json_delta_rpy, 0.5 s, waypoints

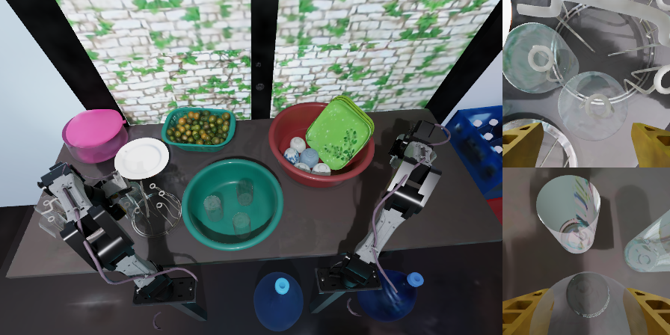R 441 -633 105, 49 -36 -80, -58 -81 0, 54. L 257 455 175, 23 -27 -94, -84 -54 -5, 69. Camera -197 4 995, 57 -1 -82, -6 -100 -3

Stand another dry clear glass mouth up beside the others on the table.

{"right": {"position": {"x": -7.7, "y": 4.5, "z": -28.0}, "rotation": {"roll": 0.5, "pitch": 1.5, "yaw": 0.0}, "grip": 0.15}, "left": {"position": {"x": 3.4, "y": -10.2, "z": -24.0}, "rotation": {"roll": -0.4, "pitch": 1.5, "yaw": 0.2}, "grip": 0.73}}
